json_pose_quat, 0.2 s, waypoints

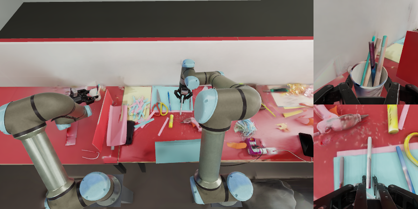R 580 -136 27, -22 4 -97, 14 99 1, 15. L 622 500 58, 62 -67 -40, -73 -68 0, 67. Camera -86 38 1041, 53 1 -85, 0 -100 -1
{"right": {"position": [0.580, -0.136, 0.027], "rotation": [0.113, -0.068, -0.991, -0.011], "gripper": 0.015}, "left": {"position": [0.622, 0.500, 0.058], "rotation": [0.218, 0.768, -0.335, 0.501], "gripper": 0.067}}

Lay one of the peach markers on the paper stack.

{"right": {"position": [0.581, -0.137, 0.029]}, "left": {"position": [0.623, 0.500, 0.058], "gripper": 0.027}}
